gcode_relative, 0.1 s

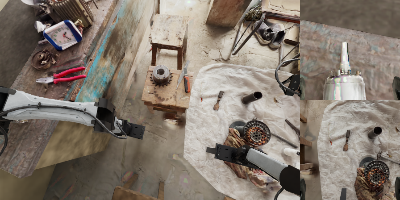R 276 -352 311, 49 -1 -87, 0 -100 2, 98. L -55 642 406, -9 77 -63, 99 15 4, 96. Camera -16 73 786, 27 17 -95, 23 -97 -11

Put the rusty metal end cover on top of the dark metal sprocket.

T2 G91 G1 X0.5 Y0.2 Z0.3 A0.0 B0.0 C0.0 S98.2
